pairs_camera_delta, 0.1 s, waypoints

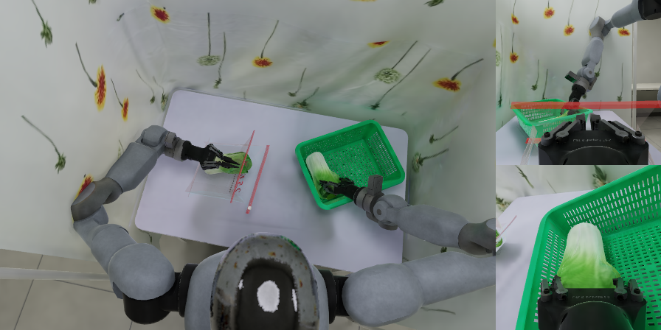R 283 49 1289, -53 -31 79, 85 -14 51, 65. L -38 1 1159, 96 27 -10, -29 90 -31, 9. Camera 1280, 1 -32 -95

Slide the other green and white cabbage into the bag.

R: position x=-1 y=-2 z=-3 rotation rx=+0.1 ry=+0.1 rz=+0.3 grip=-41 | L: position x=+0 y=+0 z=+0 rotation rx=+0.1 ry=-0.5 rz=+0.1 grip=-9
